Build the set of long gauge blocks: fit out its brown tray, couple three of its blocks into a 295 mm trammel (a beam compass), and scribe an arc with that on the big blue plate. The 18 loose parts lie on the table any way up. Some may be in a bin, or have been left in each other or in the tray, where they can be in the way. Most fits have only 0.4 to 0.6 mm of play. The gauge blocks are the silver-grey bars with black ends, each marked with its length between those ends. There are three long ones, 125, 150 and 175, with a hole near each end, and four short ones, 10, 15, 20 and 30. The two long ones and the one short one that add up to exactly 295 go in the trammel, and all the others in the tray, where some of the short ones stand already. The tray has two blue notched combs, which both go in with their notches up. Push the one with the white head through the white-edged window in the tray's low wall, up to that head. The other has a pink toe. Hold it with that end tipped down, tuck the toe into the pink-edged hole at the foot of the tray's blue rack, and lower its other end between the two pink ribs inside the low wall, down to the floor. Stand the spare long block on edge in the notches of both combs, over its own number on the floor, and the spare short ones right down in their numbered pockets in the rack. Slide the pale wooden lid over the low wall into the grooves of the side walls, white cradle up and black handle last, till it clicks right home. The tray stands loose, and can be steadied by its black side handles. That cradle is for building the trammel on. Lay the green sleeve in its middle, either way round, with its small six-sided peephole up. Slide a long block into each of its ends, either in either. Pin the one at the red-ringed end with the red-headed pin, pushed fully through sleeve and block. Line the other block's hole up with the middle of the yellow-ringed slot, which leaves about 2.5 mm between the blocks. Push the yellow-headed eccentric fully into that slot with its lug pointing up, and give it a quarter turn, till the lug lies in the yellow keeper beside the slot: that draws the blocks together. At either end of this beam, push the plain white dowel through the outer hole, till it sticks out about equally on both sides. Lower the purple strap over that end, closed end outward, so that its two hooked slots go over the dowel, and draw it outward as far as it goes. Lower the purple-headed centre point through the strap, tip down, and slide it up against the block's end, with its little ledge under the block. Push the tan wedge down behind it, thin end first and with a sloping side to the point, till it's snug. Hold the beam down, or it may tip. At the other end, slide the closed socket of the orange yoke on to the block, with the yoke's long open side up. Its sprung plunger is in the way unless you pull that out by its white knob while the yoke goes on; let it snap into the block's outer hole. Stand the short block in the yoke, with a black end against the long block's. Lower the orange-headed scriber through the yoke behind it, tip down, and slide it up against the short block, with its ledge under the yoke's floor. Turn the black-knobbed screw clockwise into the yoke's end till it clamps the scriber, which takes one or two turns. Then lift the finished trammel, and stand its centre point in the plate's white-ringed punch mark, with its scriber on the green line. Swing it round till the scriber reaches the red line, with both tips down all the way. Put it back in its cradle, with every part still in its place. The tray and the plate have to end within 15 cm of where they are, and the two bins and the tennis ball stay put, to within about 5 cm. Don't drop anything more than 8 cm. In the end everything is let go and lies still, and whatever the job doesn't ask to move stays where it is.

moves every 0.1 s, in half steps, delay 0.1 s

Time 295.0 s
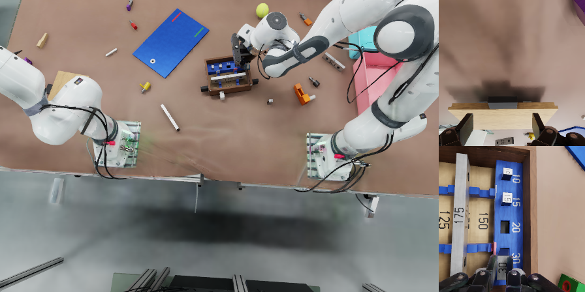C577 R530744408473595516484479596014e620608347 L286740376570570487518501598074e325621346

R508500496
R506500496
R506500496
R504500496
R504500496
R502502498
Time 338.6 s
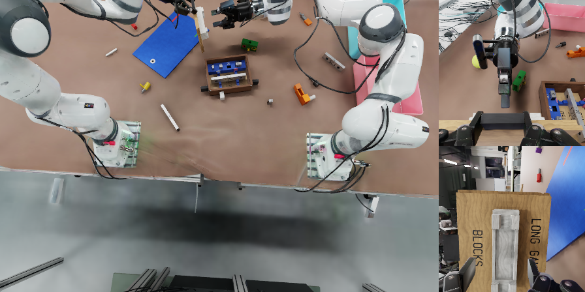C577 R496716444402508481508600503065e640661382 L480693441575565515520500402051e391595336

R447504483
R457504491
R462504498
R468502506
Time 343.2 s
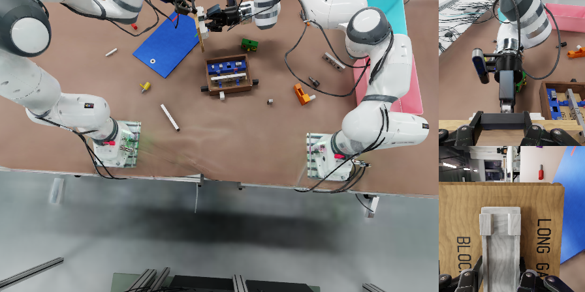C577 R483717441402508482508600500040e631664382 L480693442575565515520500402054e391595337

L498500498500500500516
R498490502
R498486506
R498486506
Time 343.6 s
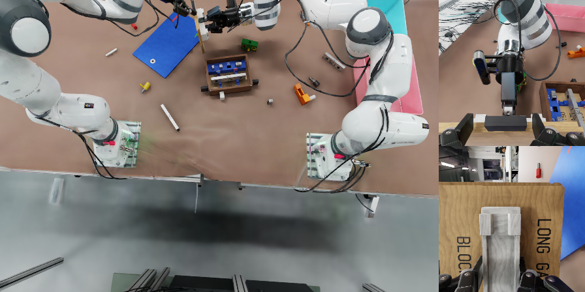C577 R483718440402509482509600500040e631664382 L480693442575565515520500402074e391595337

R498488504
R498492502
R498496502
hold
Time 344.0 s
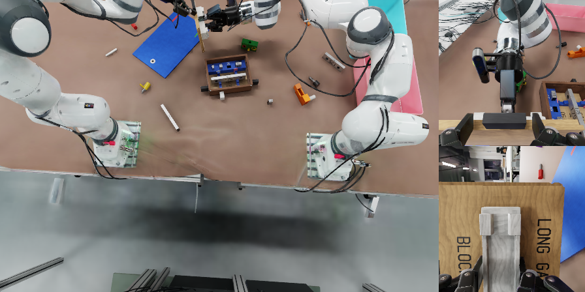C577 R483717440402509482509600501040e631663382 L480693442575565515520500402074e391595336

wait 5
L480484495
L459466490
L437462478500506502500
L420464467500510506500
R502476498504500498490 L425502450501520512500
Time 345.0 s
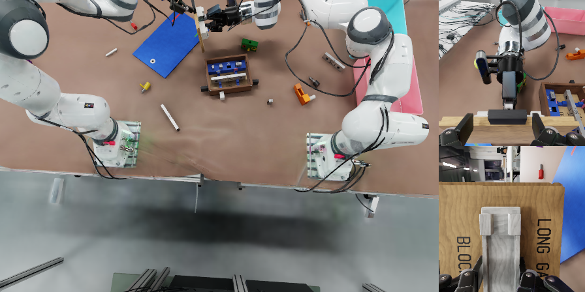C577 R483717440402508482508600500040e631663382 L477689442576563515520499402074e390594334

R504450494506500496490 L434542440503528518500
R505436490508500496490 L450568439503532518500
R514442471515498487490 L456586440503536518500
R521454457521496481490 L458592442503538516500
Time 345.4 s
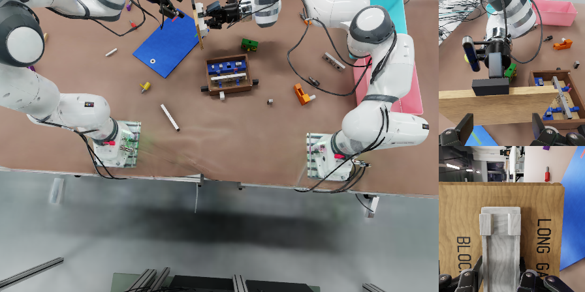C577 R482711441402507484507600502040e632661382 L469692434574567508511500401074e389593328

R527470448525494476490 L459588450503538516500
R532486440529492474490 L461592452503540514500
R536498438530492472490 L461594454503540512500
R538506440530492470490 L463592456503540510500
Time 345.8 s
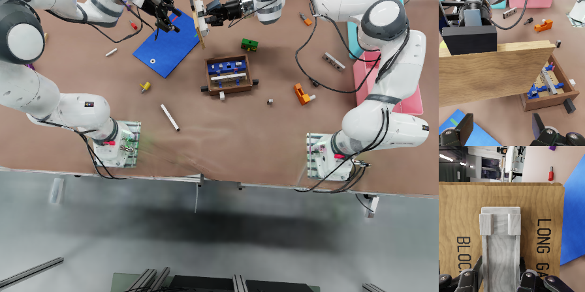C577 R484705435403515483513598513040e636651380 L464702426571571497495501400074e388593330

R540508439532492470490 L463594456500542508500
R540508439534490470490 L461596454500542506500
R541506443532490470490 L463592456500542506500
R543506445534490470490 L461594454498542504500
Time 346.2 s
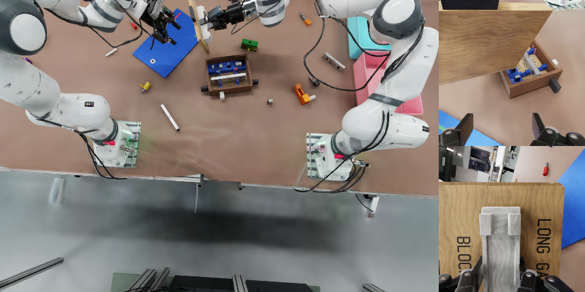C577 R487706427405527483522594528040e638641376 L460714419567573486479501402074e388594336

R543506447534488468490 L463594452498542504500
R543504453534488470490 L463590452498542502500
R547504447538486466490 L472568468500532502500
R553502443542484463490 L481544481500522500500
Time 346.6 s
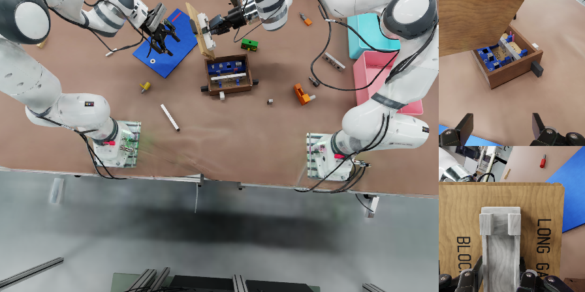C577 R490706418410539483530586542040e638631371 L456725412563573475463500407074e387596343

R556502437546480461490 L486524493500514502500
R560500434548480459490 L488514499502512502500
R560498436548478457490 L488512499502512502500
R563496440548478457490 L488510501502512502500
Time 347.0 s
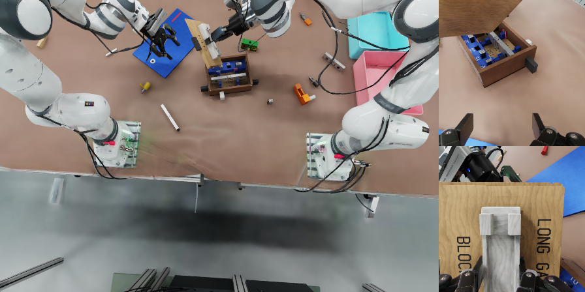C577 R494707406418554482535572560040e636619363 L455728410562573472460500409074e387597346

R561494444546476457490 L492510500500508502500
R559492446544476457490 L496508504
R557488447542476457490 L502506504
R557486451541476455490 L506504504
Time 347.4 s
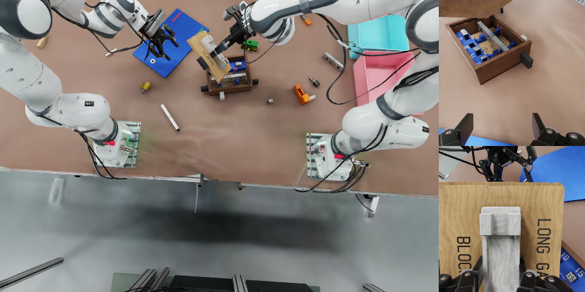C577 R500709393430570483534553578040e633608349 L453729410560574470456500410074e387598346

R557484453539476456490 L506502504
R556482457539476456490 L504500502
R556478461538476458490
R556476463538474458490
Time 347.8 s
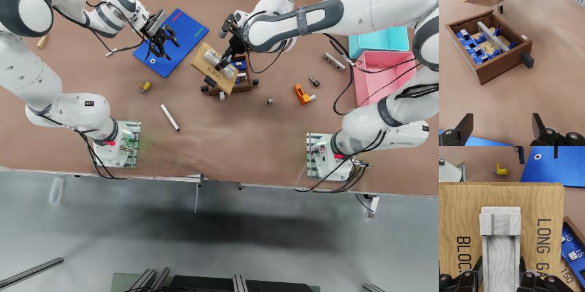C577 R506710380446583484526534590040e629600335 L454730410561573470456499410074e387598348

R556474465538474458490
R554470467536474458490
R550468467534474460490
R548466467534472460490
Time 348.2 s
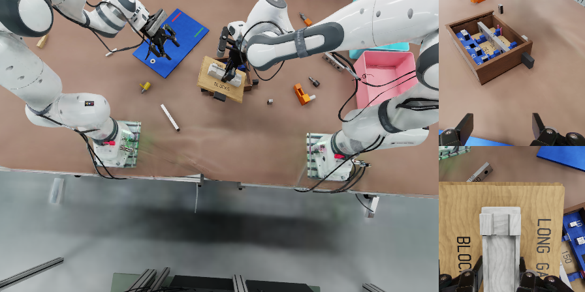C577 R512711368465592486513519597040e626595322 L454730411561573470456500410074e387598348

R546466467532472462490
R546468469532472462490
R541484478528476464490
R537500486526478468490
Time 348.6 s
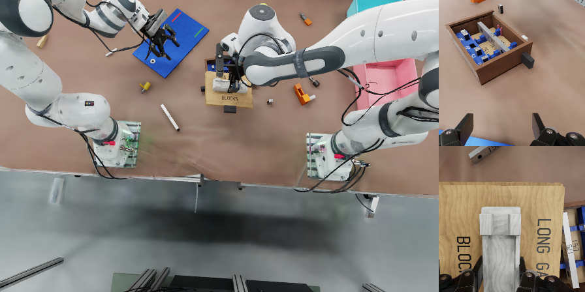C577 R518712357484598489495510599040e624594312 L454730411561573470456500410074e387598348

R526526500523488477490
R517548513517494483490
R505552520511498489490
R491564523506502498490
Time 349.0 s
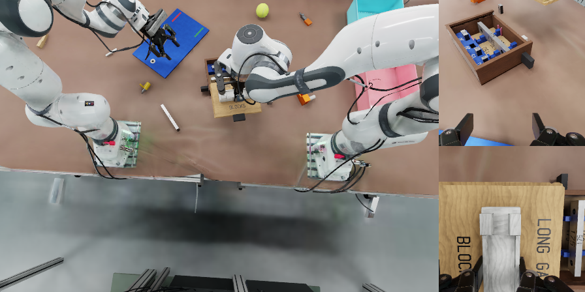C577 R524719351498600498484502599040e623594313 L454730411561573470456500410074e387598348

R484568527
R482568531504506502490
R484558533504506502490
R482546533506506502490
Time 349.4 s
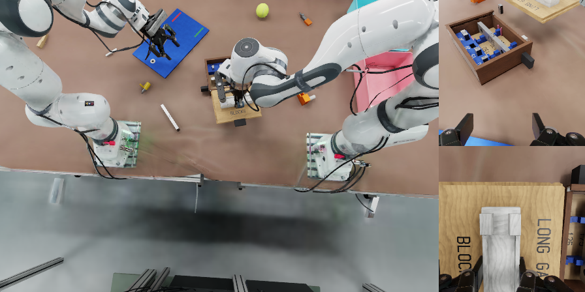C577 R525730349500600497482503598040e622597326 L454730411561573470456500410073e387598348

R482532537508508502490
R482522541512508501490
R483514545514508499490
R483510545514508501490
